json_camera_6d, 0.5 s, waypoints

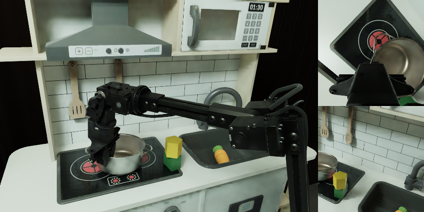R -117 113 511, -15 85 50, 40 -41 82, 6. Camera 358, 4 -93 -38
{"arm": {"position": [-0.117, 0.113, 0.511], "rotation": [-0.905, -0.325, 0.275, 0.398, -0.414, 0.819], "gripper": 0.006}}

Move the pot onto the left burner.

{"arm": {"position": [-0.117, 0.098, 0.505], "rotation": [-0.905, -0.345, 0.247, 0.385, -0.419, 0.822], "gripper": 0.000}}
